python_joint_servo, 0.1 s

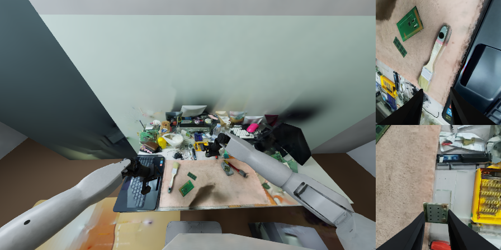R joints -34 -37 55 88 14 -25 69, 543 -92 74, -3 37 -93, 99 15 2, 29. L joints -3 67 -30 -115 -47 -40 39, 377 241 114, 7 -52 -85, -21 83 -52, 35. Torso joints -205. Base. Camera 157 59 801, 69 0 -72, 0 -100 0
right.servo_j([-0.586, -0.651, 0.961, 1.539, 0.249, -0.441, 1.208])
right.gripper.move(0.029)
left.servo_j([-0.058, 1.166, -0.515, -2.008, -0.826, -0.694, 0.673])
left.gripper.move(0.035)
torso.move(-0.205)
base.move(0.000, 0.000, 0.000)

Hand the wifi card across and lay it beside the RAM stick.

right.servo_j([-0.518, -0.669, 0.887, 1.571, 0.147, -0.377, 1.165])
right.gripper.move(0.017)
left.servo_j([-0.058, 1.123, -0.501, -1.982, -0.854, -0.732, 0.552])
left.gripper.move(0.040)
